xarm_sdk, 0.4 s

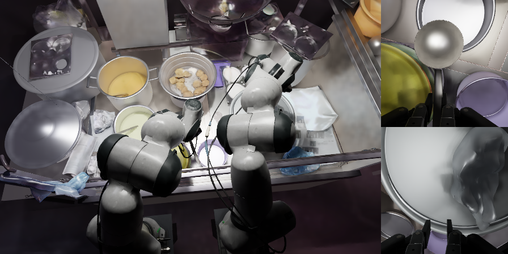R 569 -399 294, -13 26 -96, -80 -60 -6, 28. L 449 -27 206, -8 8 -99, 24 -97 -10, 17. Camera 45 -11 1347, 39 -3 -92, -10 -100 -1
right.set_servo_cartesian([569.0, -399.5, 293.9, -176.5, 16.5, -51.9])
right.set_gripper_position(267)
left.set_servo_cartesian([449.4, -27.1, 206.2, -174.5, 3.0, 14.3])
left.set_gripper_position(165)

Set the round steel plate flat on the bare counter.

right.set_servo_cartesian([565.0, -493.0, 292.9, -179.8, 21.6, -59.3])
right.set_gripper_position(270)
left.set_servo_cartesian([384.1, -127.8, 171.9, -174.6, 10.4, 26.7])
left.set_gripper_position(0)
